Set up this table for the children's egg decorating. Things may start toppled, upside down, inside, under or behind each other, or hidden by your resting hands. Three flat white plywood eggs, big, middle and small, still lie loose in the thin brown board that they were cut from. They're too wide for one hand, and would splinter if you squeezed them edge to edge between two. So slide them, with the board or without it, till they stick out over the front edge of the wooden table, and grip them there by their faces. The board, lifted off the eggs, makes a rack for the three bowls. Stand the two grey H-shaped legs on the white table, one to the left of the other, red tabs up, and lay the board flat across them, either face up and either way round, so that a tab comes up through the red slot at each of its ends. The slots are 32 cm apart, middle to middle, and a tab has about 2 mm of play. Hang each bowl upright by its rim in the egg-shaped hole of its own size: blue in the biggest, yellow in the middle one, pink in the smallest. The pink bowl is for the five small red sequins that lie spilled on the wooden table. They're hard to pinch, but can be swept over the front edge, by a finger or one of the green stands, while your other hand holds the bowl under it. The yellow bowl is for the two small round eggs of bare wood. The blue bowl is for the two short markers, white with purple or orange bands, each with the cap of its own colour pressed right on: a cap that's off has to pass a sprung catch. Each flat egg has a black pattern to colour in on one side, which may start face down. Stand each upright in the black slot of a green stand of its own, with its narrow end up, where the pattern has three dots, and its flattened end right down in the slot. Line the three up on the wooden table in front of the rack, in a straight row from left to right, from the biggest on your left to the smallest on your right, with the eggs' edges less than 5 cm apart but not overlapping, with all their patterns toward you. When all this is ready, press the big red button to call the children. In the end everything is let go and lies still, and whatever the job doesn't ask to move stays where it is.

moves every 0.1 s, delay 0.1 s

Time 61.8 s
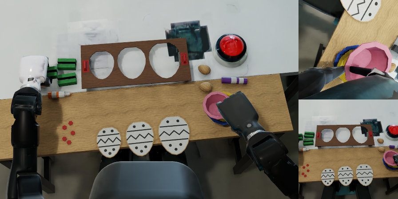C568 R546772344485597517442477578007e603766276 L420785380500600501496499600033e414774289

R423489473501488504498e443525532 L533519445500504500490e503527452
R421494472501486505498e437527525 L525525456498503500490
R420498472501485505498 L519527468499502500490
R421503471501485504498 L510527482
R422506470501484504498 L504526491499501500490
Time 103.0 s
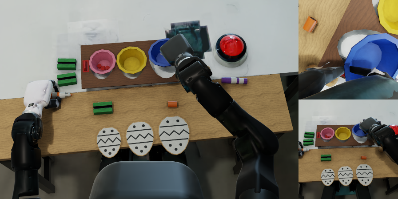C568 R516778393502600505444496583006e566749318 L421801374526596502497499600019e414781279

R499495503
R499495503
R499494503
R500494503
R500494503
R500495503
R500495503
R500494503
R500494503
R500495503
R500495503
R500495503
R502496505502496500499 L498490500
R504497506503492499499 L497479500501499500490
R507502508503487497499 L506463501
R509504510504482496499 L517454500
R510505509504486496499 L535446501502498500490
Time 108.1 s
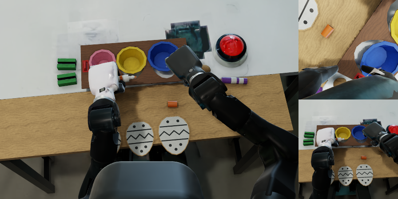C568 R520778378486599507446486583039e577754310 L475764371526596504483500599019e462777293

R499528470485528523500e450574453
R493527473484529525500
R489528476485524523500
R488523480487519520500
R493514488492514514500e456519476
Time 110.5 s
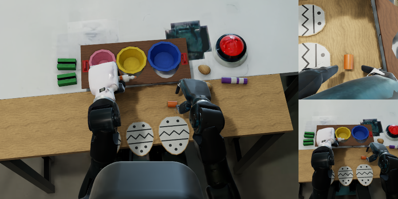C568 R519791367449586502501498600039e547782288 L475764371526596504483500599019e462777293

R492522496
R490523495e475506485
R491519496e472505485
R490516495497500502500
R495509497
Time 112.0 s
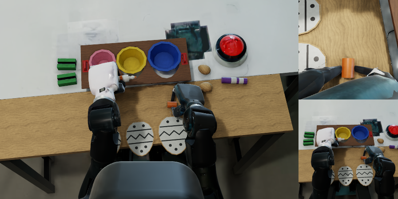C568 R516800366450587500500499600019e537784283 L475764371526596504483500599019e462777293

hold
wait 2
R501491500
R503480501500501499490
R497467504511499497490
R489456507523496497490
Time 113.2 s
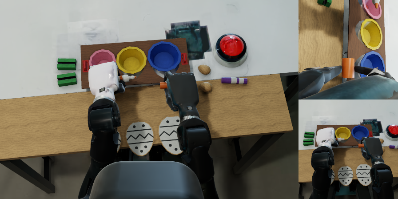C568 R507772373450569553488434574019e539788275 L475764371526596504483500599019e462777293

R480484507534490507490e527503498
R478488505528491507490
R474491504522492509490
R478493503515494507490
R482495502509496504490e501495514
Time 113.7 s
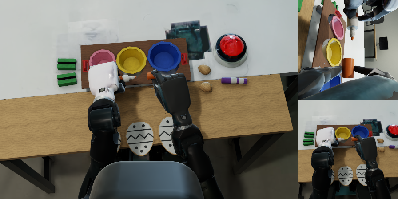C568 R497765376435531569492406534019e545789274 L475764371526596504483500599019e462777293

R490496501504498502490e503497509
R495498501
R501499502
R501499501
hold
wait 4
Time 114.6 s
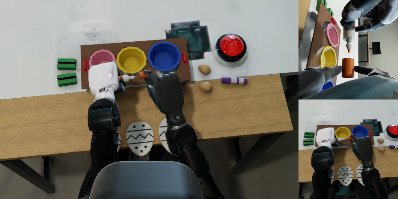C568 R494764375432527568493405530019e545788276 L475764371526596504483500599019e462777293

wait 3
R496502498500501500490
R493505495499502501490
R490504494
R487503494
R489501496
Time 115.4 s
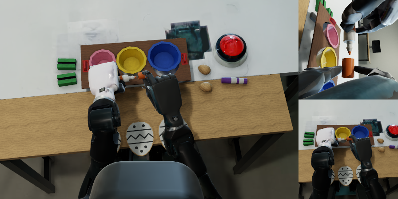C568 R492764375433527570494405531019e543788276 L475764371526596504483500599019e462777293

R489500497e502499504
R489499497e503498505
R487500496
R488499497
R488500497501499500490
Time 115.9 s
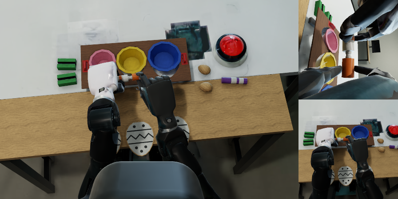C568 R488764374434526570495405531019e542787276 L474764371526597504482500598019e462777293

R487500497
R485500496e498498504
R487500497e499498504
R487500496 L502500500
R492500498
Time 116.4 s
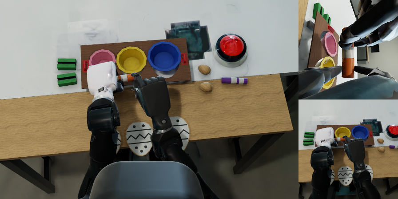C568 R485763373434525571495405530019e541787277 L474764371525597505482500598019e462777293

R493500498 L502500500
R493500498 L502501500
R493500497 L503501500
R494502497499499502490 L503500500
R495503498498498505490 L502500499
R495502498499495501490 L502500499
R494500498501493495490 L502500500
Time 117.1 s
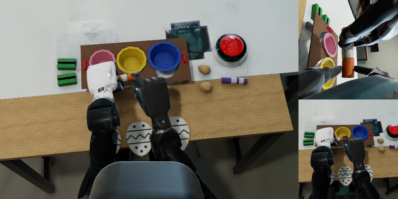C568 R485764373433524570498405530019e541787277 L473764372525597505482500598019e462777293

R494500497501497493490 L503500500
R494501496501503493490e502500500 L503500500
R495502496500506499490e492501495 L502500499
R495503496499506504490 L502500499
R495502498498500506490 L502500500
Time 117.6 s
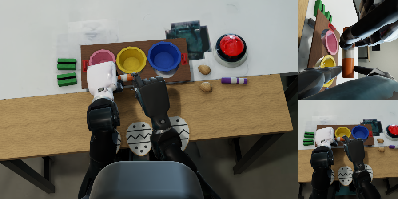C568 R485764373438526574496405530019e542787278 L474764372525597505482500598019e462777293

R495501499498493507490 L502500500
R495500499500494501490 L502500500
R495499498502497494490 L502499500
R498499499501498495490 L502499499
R501500499 L502500499
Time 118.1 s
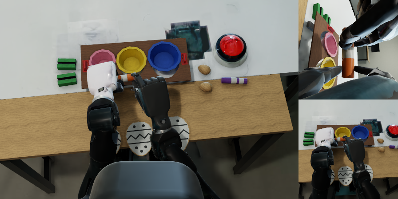C568 R485764373434526571496405530019e542787278 L474764372525597505482500598019e462777293

R503501500
R504501500
R505501501
R505502501
R504502501
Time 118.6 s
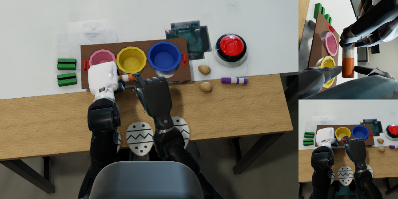C568 R486764373433526570494405530019e544787278 L475764371526596505483500598019e462777293

R503502501
R502502501
R502502501
R502501501
R502501501
R502501501
R502501500
R502501500
R501501501
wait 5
R501501500499501500526
R501501500499501500526
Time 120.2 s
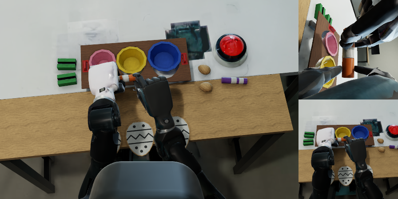C568 R486764373433526569494405530020e545787278 L475764371526596504483500599019e462777293

R501500501500501500517
R498500498500499500505
R497500498
R497499498
R497499498
R502499491
R508498484
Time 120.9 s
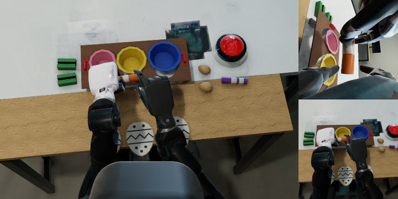C568 R488763373433526570495405531034e547787277 L475764371526596504483501599019e463777293

R522500483496501498510
R534503485491502495510 Le517498495
R551505493484504492506 L504500506502503504490e517497496
R564508501477506489500 L512501510503505505490
R573508508475508489500e533495504 L522505522506510514490
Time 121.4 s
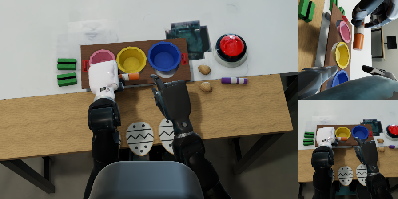C568 R507768369441550563488417555041e558788273 L476764373521597506486497599019e465776293

R573507512475508490500e528491514 L531506532509515521490
R572510516474508492500 L539509539509519524490
R570510520474508493500 L541510544509521524490
R572510524475508495500e526477534 L540513544508522521490
R571511526476508498500e522475534 L537516543507522519490e490467536
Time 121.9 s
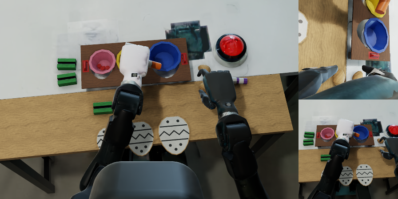C568 R543778375455583534490458590041e573781282 L496770392490597523524480595019e463770301

R566515525477507502500 L528519533505517514490e494470529
R564518525478506502500 L518519524504512511490
R556518522481506502500 L509518513502505506490
R546517518484505502500 L503518505
R528512512490502501500 L500514501
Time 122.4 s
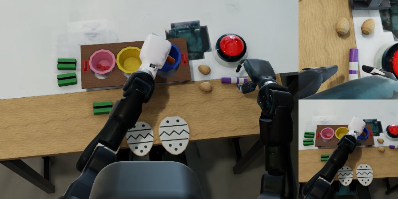C568 R572789384451587506503494600041e583770294 L504780402480593531544480588019e462760310

R516508508494501501500 L500511500
R506503505 L499506500
R501500503 L499503500
R499499502
R498499501
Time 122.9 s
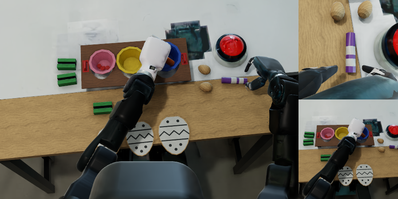C568 R576791386449586502504500600041e585766298 L504783402480593531544480588019e463760310

R498499501
R498499501
R498499501
R498500500
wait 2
R495509499 L500499500500500500523
R492518498500499498500 L501500500500500500523
R491523497 L500500500500500500515
R490525496
R493519497 L499494499
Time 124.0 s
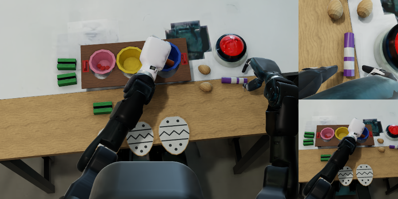C568 R574796387450587503504499600041e584767297 L504783402480593531544480588033e463760310

R494516498 L498489498499500500500
R497510498 L499480497
R498506498 L499477497
R498501501500499499490 L486482494497498495519
R498498503500499499490 L473490492493496491519e475509498
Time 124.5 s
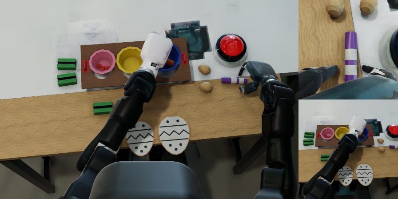C568 R573800386450587502504499600041e582768297 L504773400482594530544480588042e459762309

R498499503500499499486 L448498489489493487510e462515494
R498500503500499499490 L430501488487492485500
R499502502500499499476 L421503487489491483500
R499503500500499499479 L420507487490490483500
R499502500500499499486 L421513486491491483500
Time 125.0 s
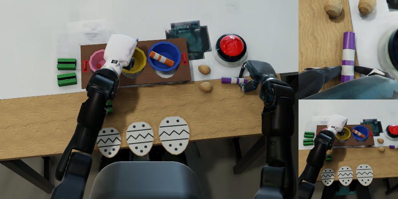C568 R572800387450587502503499600019e582768297 L476771394509599510528488595050e443768305

R499502500500500499486 L421515486493491484500
R499502499500500499486 L420520486494490485500
R499502499 L422523485495490484500e453509475
R499502500 L426528486497491485500e454507473
R499502500 L425534486498491488500
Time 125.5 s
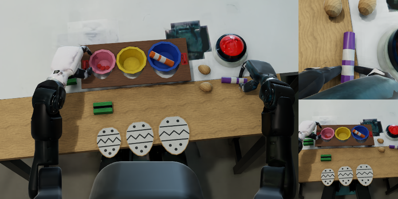C568 R572800387450587502503499600019e582768297 L441778389538592506512489599050e424773296

L441535487498493490500
L455534489498494492500
L473523493499496494500e481498489
L485516495499498496500e483497492
L491509496
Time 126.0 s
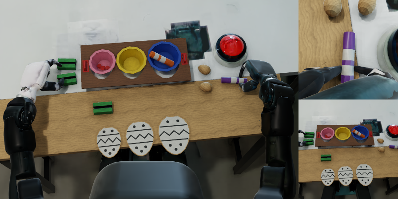C568 R572800387451587503503499600019e582768297 L423791386550586509502489599050e414774290

L495504498
hold
hold
hold
hold
hold
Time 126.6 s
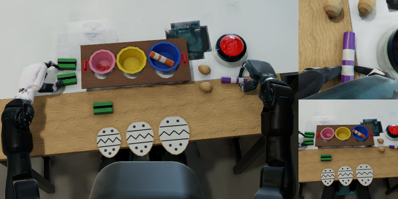C568 R572800387451587503503499600019e582768297 L421792386549587508502489599050e412773289

hold
hold
R501490500 L503506500
R503480500 L507513501
R498467503501501499490 L508517501
R493455507502501496490 L509517501e499498501
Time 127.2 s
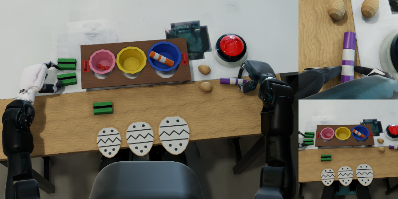C568 R571796386451587500503502600019e581766299 L422795386549586509501489599050e412774289

R474445514504500492490 L506513501e495497501
R459440519505500490490 L503512500
R442445523507499487490 L499506501
R434453525508498485490
R426468526509495483490 L501498503501500500460
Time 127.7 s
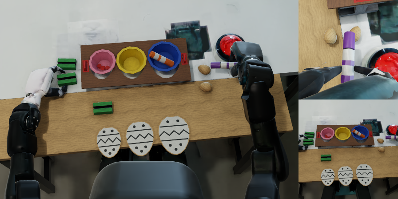C568 R555775393472596506506496600019e570760309 L424800386550586508502490599050e411773289

R423477527512494481490e433487521 L501498503501500500460e493494502
R424493524513494481490e429496509 L501499502500500500469e491494502
R421507520512492483490 L498499501500500502469
R438520513509493486490 L498498502500500501469
R456525509507495489490 L499499502
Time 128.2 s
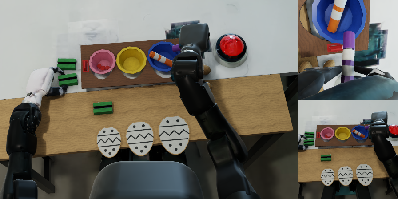C568 R523775406505597525492475597019e545757315 L425800386550586508502489599034e409772290

R479527504503498495490e469507489 L500499501
R493528499e478510489
R497523497498501503490 Le494496500
R501517497497501502490 Le493495500
R503506500 L498499501
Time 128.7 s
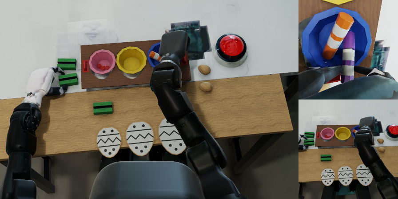C568 R518785407509596527490474596019e534759312 L425800386551586508502490599034e409771290

R502501501e495501498 L499499501
R502500501e496501498 L499499501
hold
L500498501
R502500501 L500498501
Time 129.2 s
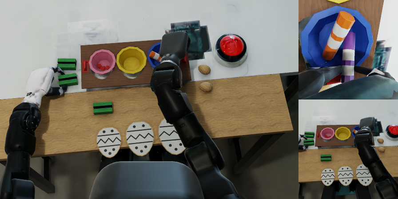C568 R518785407509596527490474596019e533760311 L425800386550586508503490599034e408771290

R502500501
hold
hold
R502499501
hold
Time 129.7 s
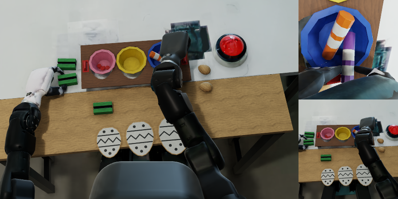C568 R518785407509596527490474596019e533760311 L425800386550586508502490599034e407771289

hold
R500500500501500500522 L498492499
R500500500501500500522 L495484498499499500490
R501500500500500500514 L501465499501499500490
R501500500500501500505 L507451499
R501490500e492500498 L517437496502502500490
R501481500501500499500e492499498 L522430495
